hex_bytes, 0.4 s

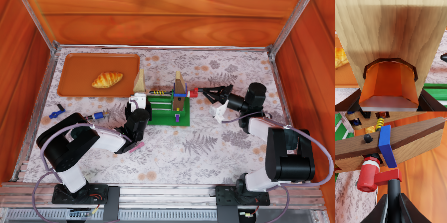R 170 763 502, -87 12 47, -1 -97 24, 14. L -90 836 508, 3 25 97, 100 0 -3, 42. Camera 957, 2 88 48, 100 -3 0

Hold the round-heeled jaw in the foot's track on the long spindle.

800800800800800800FFF7F68687FC8017F07FCFFF
